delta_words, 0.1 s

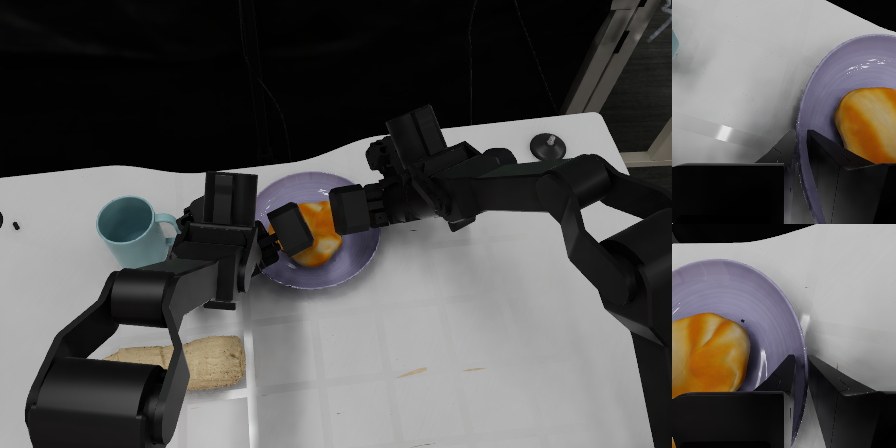R 53 763 496, -41 81 41, 89 27 36, 6. L -121 762 425, 0 82 57, 89 -26 37, 6. Camera 801, 0 85 52, 100 0 0

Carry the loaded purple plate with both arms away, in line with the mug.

R down 9 away 1 tipaway 1 close 6 L down 10 tipaway 0 close 6
